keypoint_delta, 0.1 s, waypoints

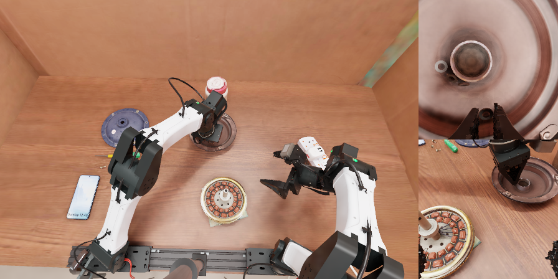R 193 636 255, -76 50 42, 49 1 87, 97. L 20 776 435, 18 96 20, 94 -11 -32, 10. Camera 825, 1 88 48, 100 -1 0

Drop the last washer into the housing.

R500501499497499497503499504 L504496499496500504507499501
